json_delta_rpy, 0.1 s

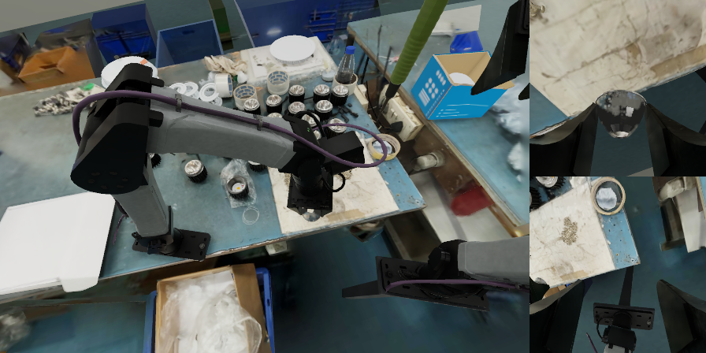R 278 -329 306, 49 12 -87, 3 -99 -13, 75. L 121 -43 56, 14 -17 -98, -4 -99 16, 47. Camera -89 0 571, 49 15 -86, 16 -98 -8

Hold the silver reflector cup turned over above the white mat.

{"right": {"position": {"x": -3.0, "y": 24.8, "z": -6.2}, "rotation": {"roll": 5.7, "pitch": -0.1, "yaw": 2.8}, "grip": 0.80}, "left": {"position": {"x": -0.7, "y": 6.5, "z": 10.0}, "rotation": {"roll": -3.2, "pitch": -3.6, "yaw": -4.2}, "grip": 0.47}}
